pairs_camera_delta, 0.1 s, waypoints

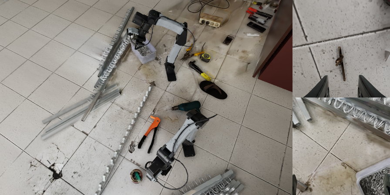R -77 -392 1401, -48 52 70, -12 -84 53, 98. L 82 424 1141, -4 59 80, -76 -54 36, 34. Camera 1282, 0 -53 -85

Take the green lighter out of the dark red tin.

L: position x=-10 y=-13 z=-21 rotation rx=-4.4 ry=-6.6 rz=-11.0 grip=+1
